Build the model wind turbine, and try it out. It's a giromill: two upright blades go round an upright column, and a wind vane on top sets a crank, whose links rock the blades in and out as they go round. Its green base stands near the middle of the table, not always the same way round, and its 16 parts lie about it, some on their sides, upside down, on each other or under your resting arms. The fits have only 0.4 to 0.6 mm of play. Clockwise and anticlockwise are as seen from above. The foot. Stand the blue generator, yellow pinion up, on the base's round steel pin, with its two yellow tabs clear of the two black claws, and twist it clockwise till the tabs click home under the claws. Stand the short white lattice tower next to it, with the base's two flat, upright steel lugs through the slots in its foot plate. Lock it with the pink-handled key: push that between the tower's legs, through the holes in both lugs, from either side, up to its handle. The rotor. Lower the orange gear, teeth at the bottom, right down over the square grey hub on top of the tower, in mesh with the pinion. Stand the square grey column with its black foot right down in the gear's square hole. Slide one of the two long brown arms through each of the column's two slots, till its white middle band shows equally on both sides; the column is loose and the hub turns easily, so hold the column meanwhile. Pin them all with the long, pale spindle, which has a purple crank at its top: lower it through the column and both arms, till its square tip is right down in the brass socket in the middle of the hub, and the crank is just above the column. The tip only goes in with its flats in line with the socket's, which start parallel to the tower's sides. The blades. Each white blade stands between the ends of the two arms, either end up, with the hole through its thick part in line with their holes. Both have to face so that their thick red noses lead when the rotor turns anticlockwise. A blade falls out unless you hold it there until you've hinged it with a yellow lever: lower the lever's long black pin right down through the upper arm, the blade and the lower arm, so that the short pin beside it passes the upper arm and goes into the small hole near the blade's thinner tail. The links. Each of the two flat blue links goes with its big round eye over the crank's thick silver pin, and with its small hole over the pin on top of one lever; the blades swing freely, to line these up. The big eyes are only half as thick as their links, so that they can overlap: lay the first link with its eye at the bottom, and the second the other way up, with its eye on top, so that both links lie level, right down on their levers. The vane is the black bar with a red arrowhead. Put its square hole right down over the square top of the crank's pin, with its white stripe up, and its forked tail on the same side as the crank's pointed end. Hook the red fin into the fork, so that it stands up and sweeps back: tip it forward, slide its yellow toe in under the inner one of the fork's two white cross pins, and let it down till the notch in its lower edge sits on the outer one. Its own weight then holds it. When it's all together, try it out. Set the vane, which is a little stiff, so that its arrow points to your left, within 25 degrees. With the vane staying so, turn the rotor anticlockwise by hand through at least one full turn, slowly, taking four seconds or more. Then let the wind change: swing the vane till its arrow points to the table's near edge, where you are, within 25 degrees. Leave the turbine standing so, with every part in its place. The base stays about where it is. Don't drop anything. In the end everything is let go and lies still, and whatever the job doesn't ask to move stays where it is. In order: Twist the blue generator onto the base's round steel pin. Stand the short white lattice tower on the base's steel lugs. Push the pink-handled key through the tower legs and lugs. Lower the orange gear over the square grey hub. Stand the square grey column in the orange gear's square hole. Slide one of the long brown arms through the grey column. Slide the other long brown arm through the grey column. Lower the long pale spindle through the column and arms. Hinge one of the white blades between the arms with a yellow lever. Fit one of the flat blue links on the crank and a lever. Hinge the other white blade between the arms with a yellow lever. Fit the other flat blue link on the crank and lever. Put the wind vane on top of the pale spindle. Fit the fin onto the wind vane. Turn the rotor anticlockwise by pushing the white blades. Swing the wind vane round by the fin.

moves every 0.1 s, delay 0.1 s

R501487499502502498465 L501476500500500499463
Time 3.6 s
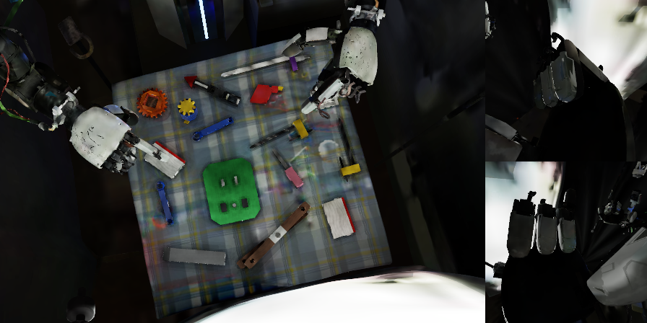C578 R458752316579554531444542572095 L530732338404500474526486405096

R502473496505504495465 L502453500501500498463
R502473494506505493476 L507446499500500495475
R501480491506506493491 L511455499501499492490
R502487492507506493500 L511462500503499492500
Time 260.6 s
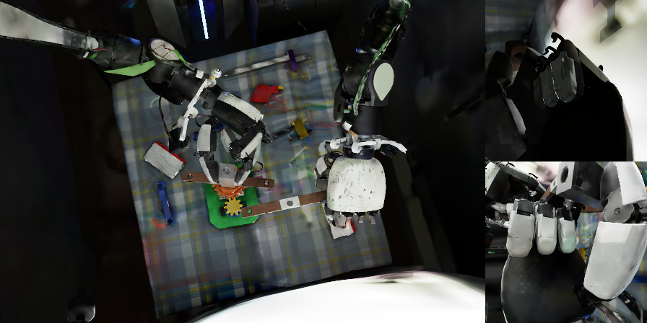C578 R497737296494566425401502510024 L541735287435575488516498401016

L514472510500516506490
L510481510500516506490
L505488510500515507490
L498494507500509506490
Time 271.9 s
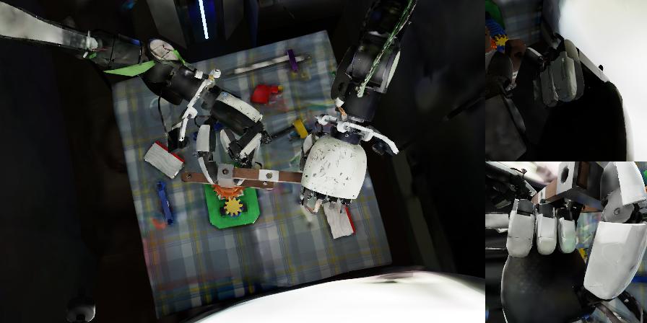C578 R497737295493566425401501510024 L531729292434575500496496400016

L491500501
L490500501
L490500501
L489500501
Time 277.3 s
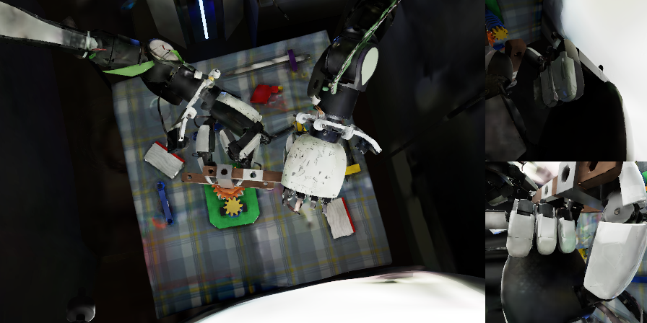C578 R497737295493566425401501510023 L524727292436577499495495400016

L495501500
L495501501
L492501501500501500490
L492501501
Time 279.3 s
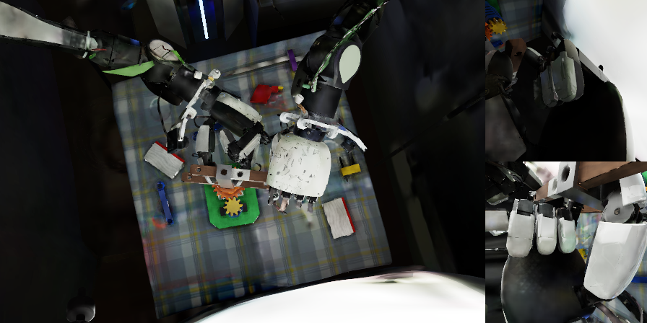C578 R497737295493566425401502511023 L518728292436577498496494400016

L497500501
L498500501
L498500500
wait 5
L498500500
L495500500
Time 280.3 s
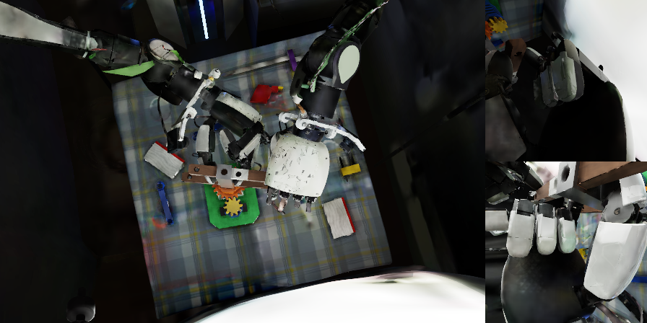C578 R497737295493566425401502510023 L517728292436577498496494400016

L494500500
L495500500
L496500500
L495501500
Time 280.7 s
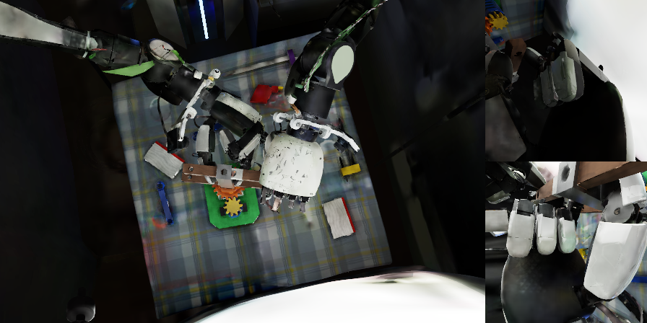C578 R497737295493566425401502511023 L514728293435576498496494400016

L495501500
L496500500
L496500500
L496500500
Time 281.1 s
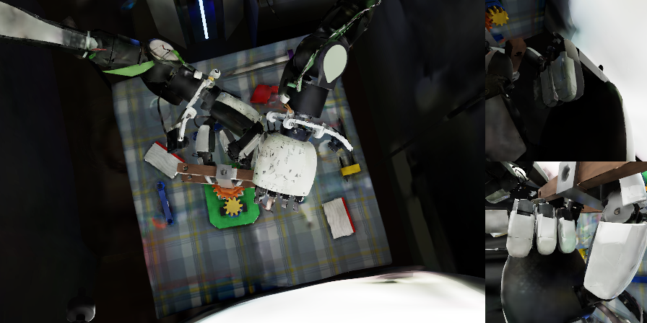C578 R497737295493566425401502511023 L512728293435576498496494400016

hold
hold
L502500499
L502500499
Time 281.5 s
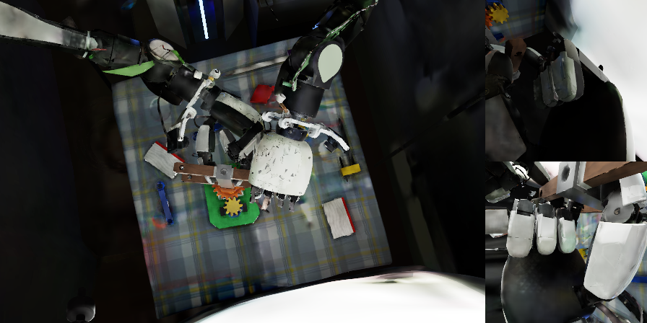C578 R497737295493566425401502511023 L511728293435576499496494400016

L502500499
L502501499
hold
hold
L501500500500500500514
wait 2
L501500500500500500496
L501500500500500500495
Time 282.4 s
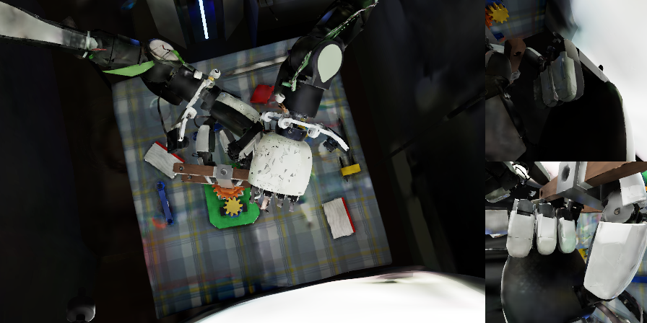C578 R497737295493566425401502511023 L511728293435576499496494400018

hold
hold
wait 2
L500500500500500500505
L500500500500500500506
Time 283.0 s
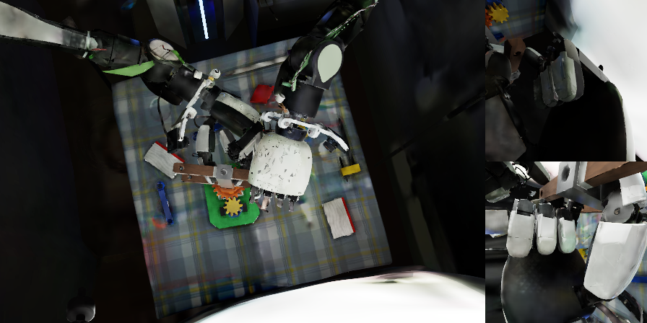C578 R497737295493566425401502511023 L511728293435576499496494400018

hold
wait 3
L500500500500500500505
L500500500500500500505
hold
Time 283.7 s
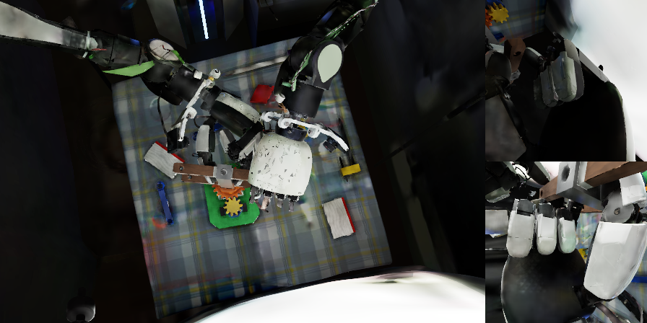C578 R497737295493566425401502511023 L511728293435576498496494400018

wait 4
L501496500
L502492499
R500500500500500500514 L503486499
R500500500500500500507 L505484499
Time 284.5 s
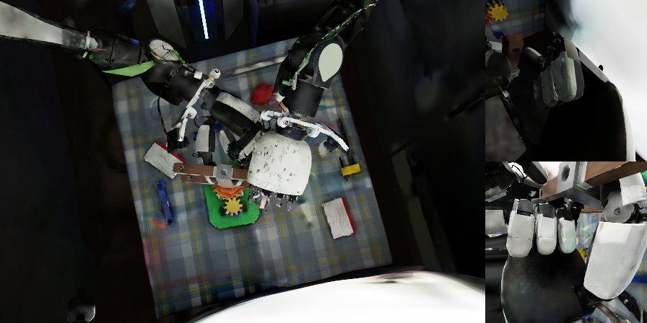C578 R497737295493566425401501511023 L510727293436577499494494400018

L504488499
R500500500500500500509 L505491500501499500506
R500500500500500500509 L507492500501499500506
R500500500500500500507 L506492499500499501505
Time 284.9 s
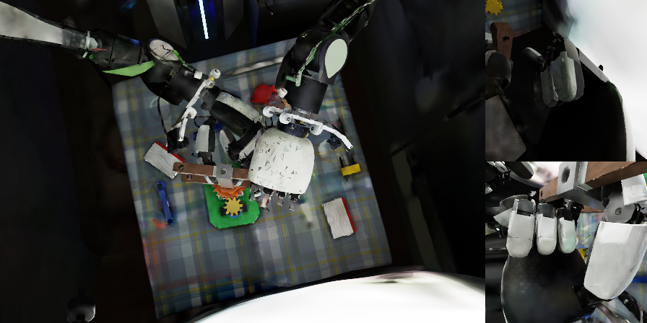C578 R497737295493566425401501510026 L511722293436577500493494400019

R500500500500500500505 L506493499500499501505
L506493499500499500505
L506492499
L506493499
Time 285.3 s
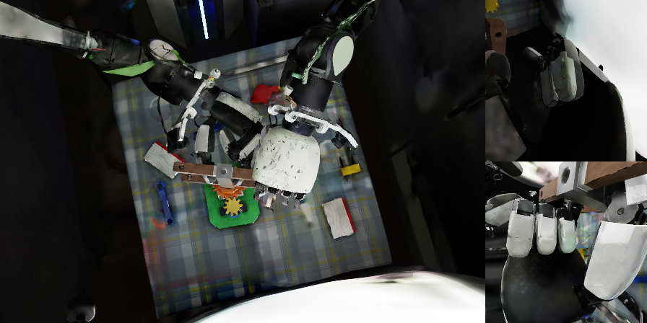C578 R497737295493566425401501510027 L513719293436577499494494400020

R500500500500500500512 L505496500
R500500500500500500512 L503499500
R500500500500500500510 L502500500
R500500500500500500507
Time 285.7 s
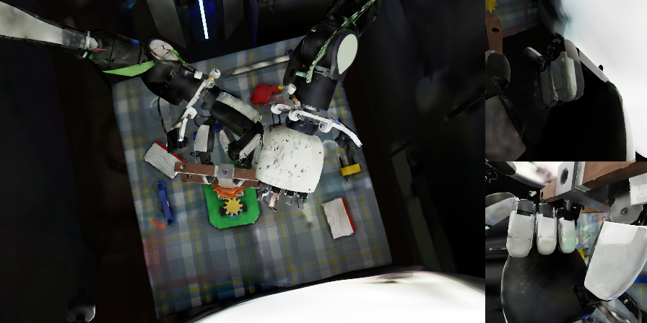C578 R497737295493566425401501510033 L514718293436577499494494400020

R500500500500500500505
hold
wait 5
R501499509 L509510506503500497509
R502498517 L518520513506500494509
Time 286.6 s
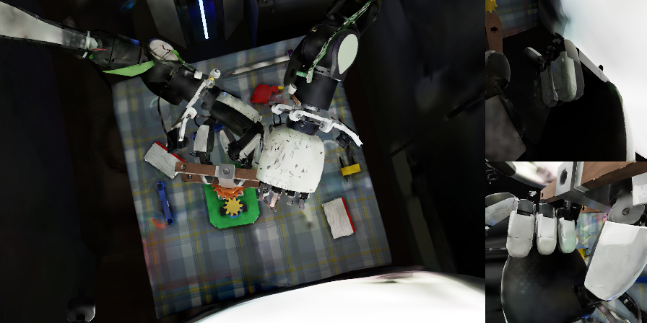C578 R497736296493565425401501511035 L515718293437577500494494400021

R503498523 L524527516507499493508
R502500516 L516520512505499495507
R501493512 L513519514505501496506
R499485510 L514522518505503495505
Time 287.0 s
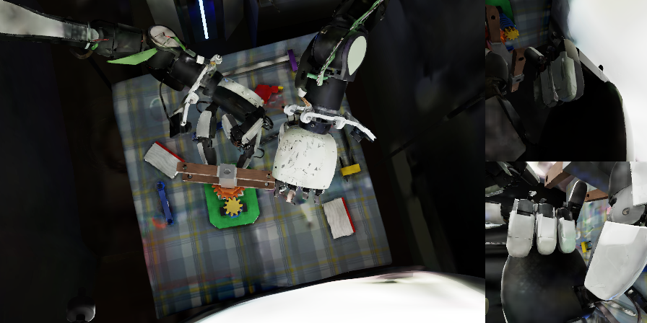C578 R498736302493566425401501510035 L523726298443582505495502400025

R499481512 L516527522507502495500
R499486507 L512518515505501497500
R493480502502504498500 L505518516504503500500
R488471499504506498500 L499522522504505501500
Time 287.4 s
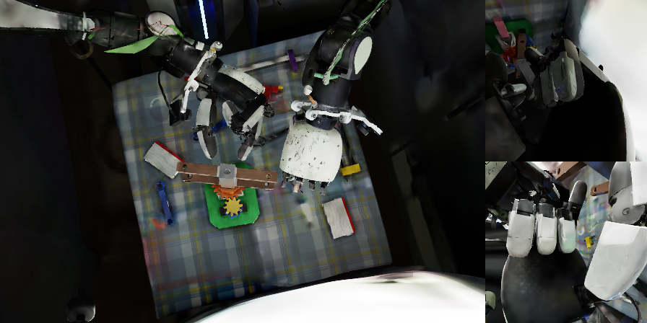C578 R497730306492567426401500511035 L527734304447584512492509401025

R485462498504507496500 L498527528505506502500
R488473498503504497500 L499519520504505501500
R483479498505506496500 L496517520503504504500
R477479497506509495500 L492519524503505506500
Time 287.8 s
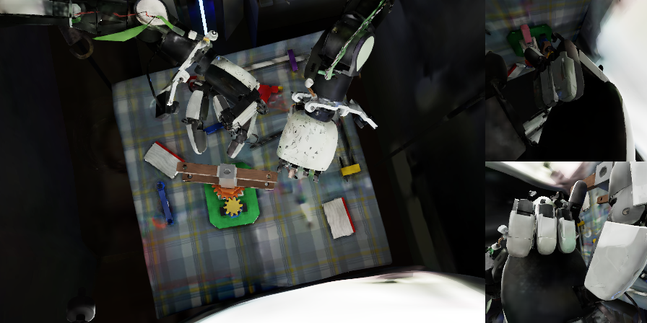C578 R493719305490570429402503517035 L527742312446582520486514402025

R472476498508511495500 L489523531504507506500
R480482497504507497500 L494515521503504504500
R480488498505508496500 L494513521503502505500
R476490498507509496500 L492515526503503506500
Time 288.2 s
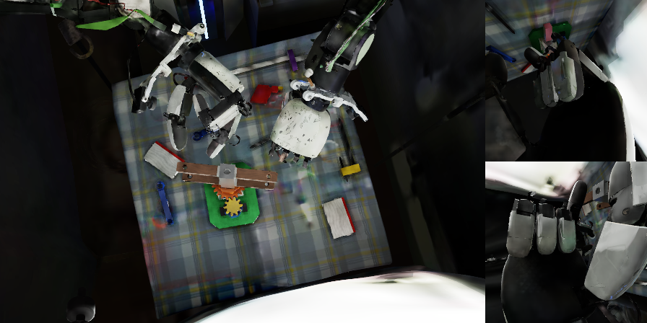C578 R485712304486576437404506529035 L523748321442577526478516404025

R473488498508510495500 L492519534504503507500
R480490497504508496500 L495512523503502505500
R480494497504508496500 L497509523502500506500
R477496498506509496500 L496510529502498508500
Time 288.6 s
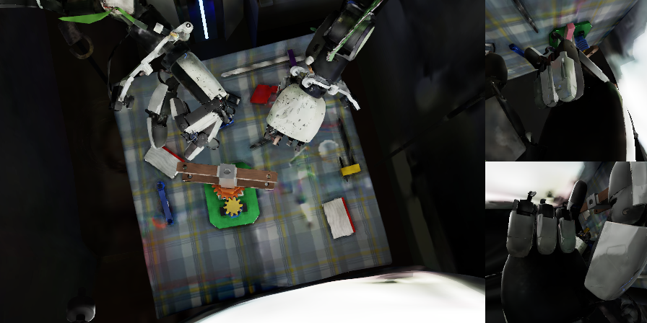C578 R477709303483581444408508539035 L521754330438571532474519405025

R473495498508510495500 L498514537504497508500
R480495497505508497500 L499510525503498505500
R479497497505509497500 L503507523502494504500
R475499498507510496500 L508508529502492506500
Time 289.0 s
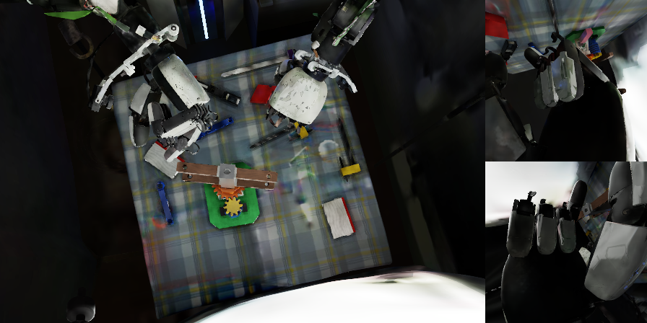C578 R469707303481587454414508550035 L520758341428562531477520405025

R482499498505507497500 L509507523501494500500
R480499496504507497500 L506505520501492500500
R473502497507510495500 L508503521502485501500
R465504496509514494500 L516507532505479501500
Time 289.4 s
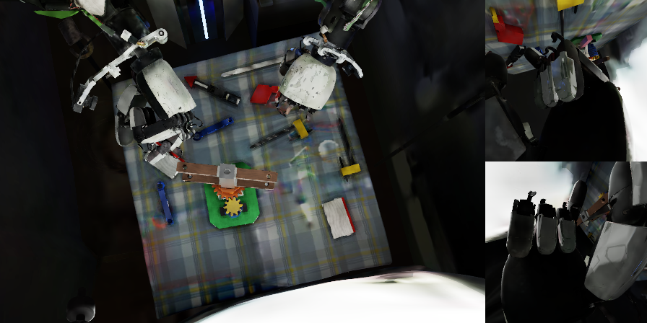C578 R463707302482590461419508557035 L524760348427564526482519403025

R470503496507512496500 L517506525505483500500
R470506496507511496500 L522504520503486496500
R467509497509513494500 L526503517501485493500
R473508497507511495500 L520504517502489495500
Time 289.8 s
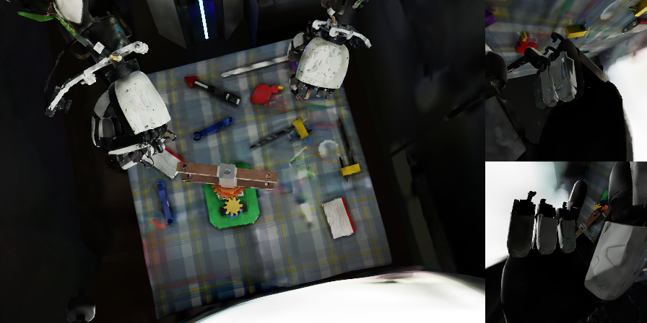C578 R451710301483596476430506571035 L533763359425566511507525403025

R470510496507511496500 L520503517502490494500
R469515497509512495500 L525503518502489491500
R473513498508510495500 L522502517503489493500
R471517497507511496500 L510500508501494497500
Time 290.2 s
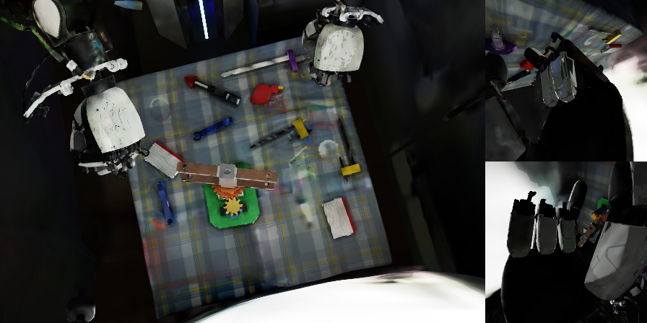C578 R440714300486598488441502581035 L541765365430572503522526406025

R471522497508511495500 L502500502
R471523497508511496500
R472527497507510497500 L500501502
R475531498506509497500 L499501502
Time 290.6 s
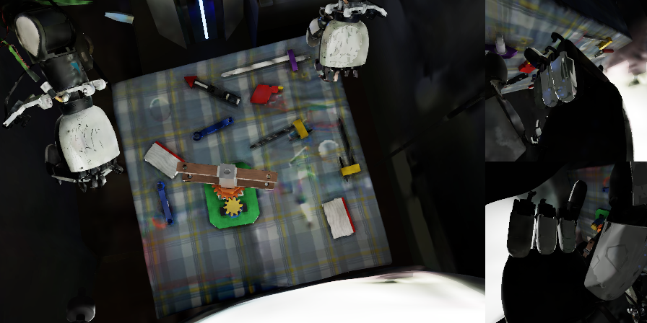C578 R431723299493600499453497588035 L542764365431572502524526406025

R477532498505508498500 L499501502
R482522498503505500500
R488519498502503500500
R494519499
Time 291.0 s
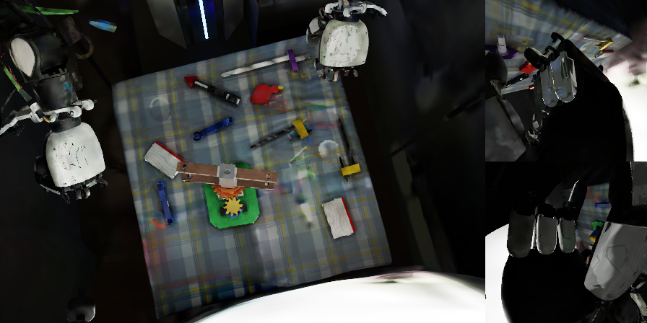C578 R425732299496600505459494591035 L542764365431572502524526407025

R494519499
R495516499501500501500
R496512499
R497509499
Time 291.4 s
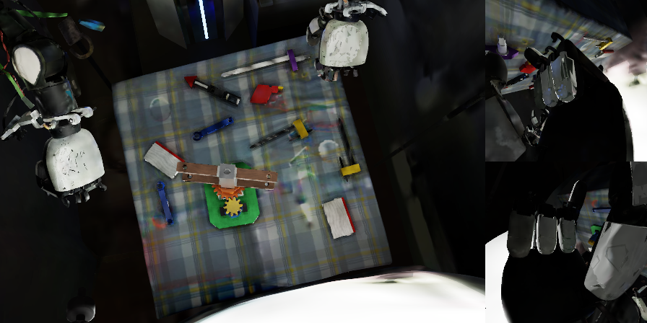C578 R423739298497600507461493592035 L542765365431572502524526407025

R498508500
R498508500501500501500
R498508499
R498508499
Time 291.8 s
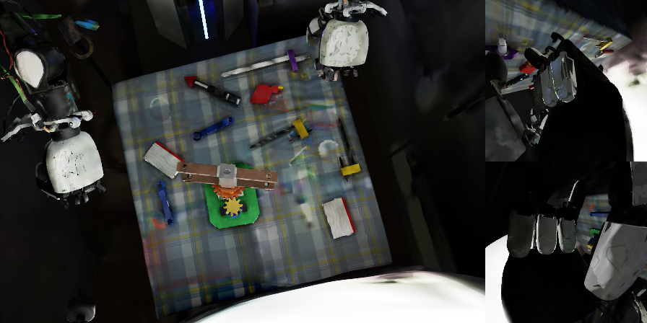C578 R422742298497600507462492592035 L542765365431572502524526406025

R499506499500500500500
R499503500
hold
hold
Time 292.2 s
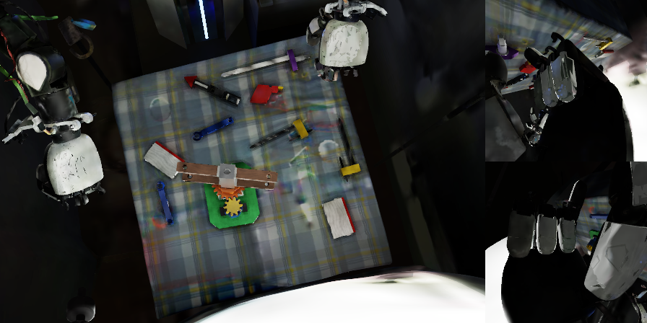C578 R422743298497600508462492592035 L542765365431572502524526406026

hold
L496504500
L491508500
L488510501
L487509502
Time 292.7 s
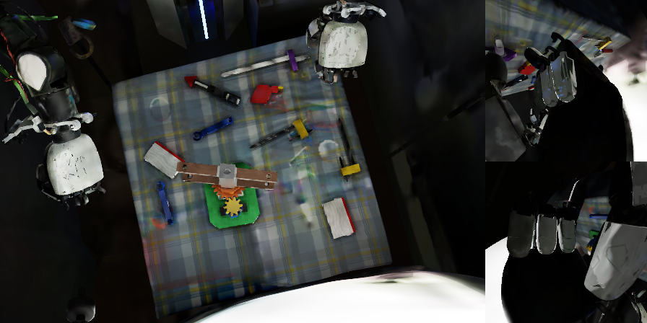C578 R422743298497600508462492592035 L541766365432573501525525406026

L490508502
L495505501
L495505501
L495505500
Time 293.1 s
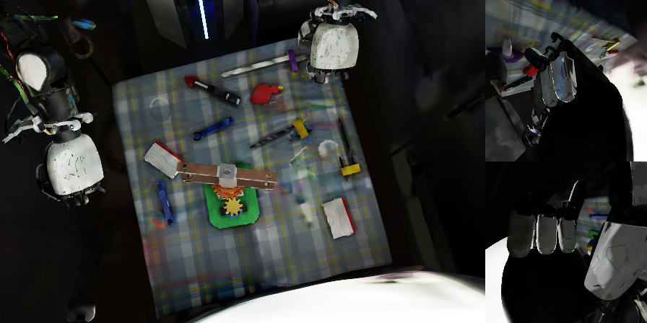C578 R422743298497600508462492592035 L538768365431573501525525406026

L493506500
L493506500
L495504500
L497502500
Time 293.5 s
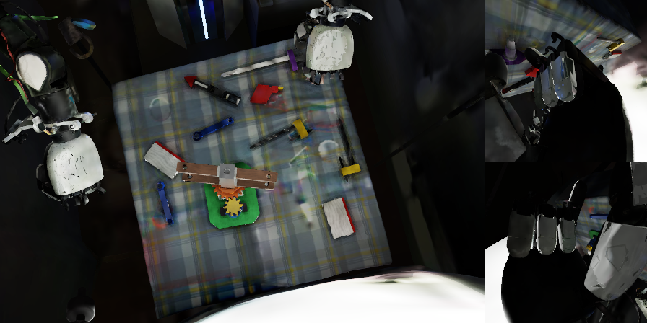C578 R422743298497600508462492592035 L536770366431572502524525406026

hold
hold
hold
L500502500
L500503500
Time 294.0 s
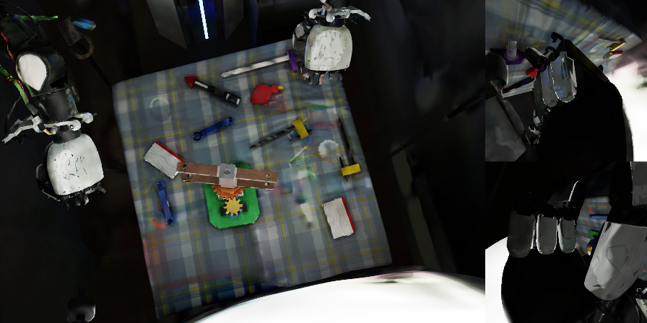C578 R422743298497600508462492592035 L536771366431572502524525406026

L500503500
L501503500
L501503499
L500504499
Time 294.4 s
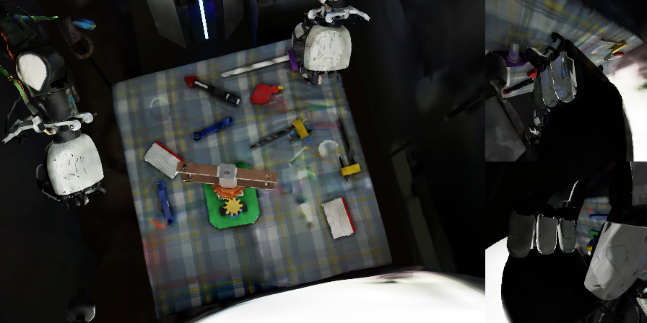C578 R422743298497600508462492592035 L535772366431572502524526407026

L500504499
L500504500
L501503500
L500500500
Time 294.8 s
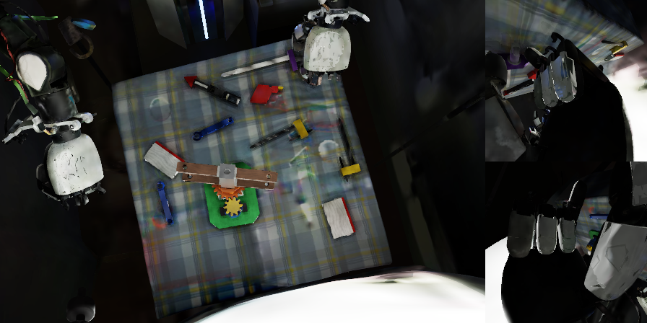C578 R422743298497600508462492592035 L535772366431572502524526406026

hold
hold
hold
L501501500500500500493
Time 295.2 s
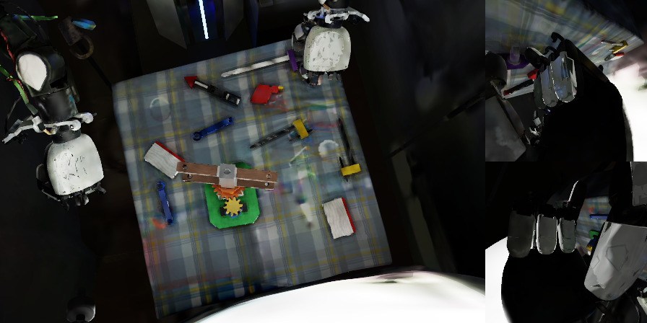C578 R422743298497600508462492592035 L535772366431572502524525406026

L500501500500500500493
L500500500500500500495
hold
hold
